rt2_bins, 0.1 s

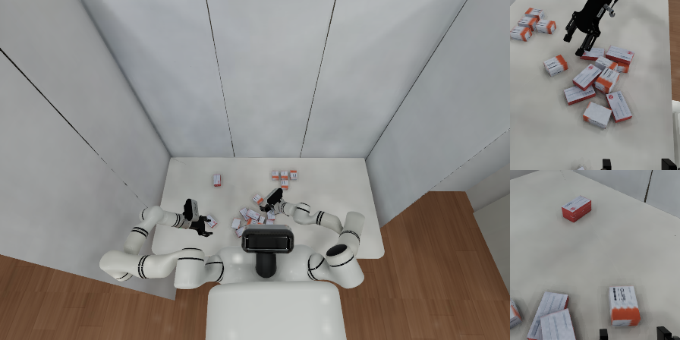R 399 -17 62, 45 46 -77, 72 -70 0, 57. L 244 263 158, 12 -53 -84, -98 -21 0, 58. Camera -159 16 1396, 50 2 -87, -1 -100 -2

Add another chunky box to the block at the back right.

0 129 128 127 128 128 128 1 127 129 128 128 128 128 0
